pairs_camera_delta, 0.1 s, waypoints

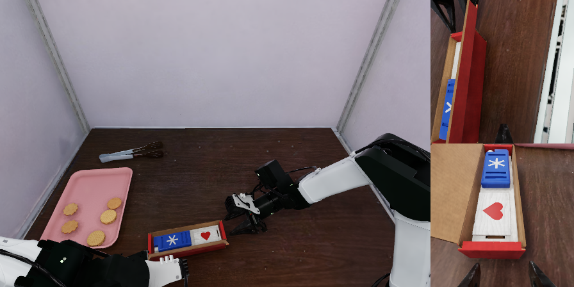R 44 234 695, -83 53 19, -24 -64 73, 46. L -108 296 541, 55 29 78, 23 85 -48, 0. Camera 665, 0 -77 -64

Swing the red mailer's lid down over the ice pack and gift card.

R: position x=+2 y=+2 z=+1 rotation rx=-1.4 ry=-1.4 rz=+0.4 grip=+1 | L: position x=+0 y=-1 z=+0 rotation rx=+0.3 ry=-0.2 rz=+0.0
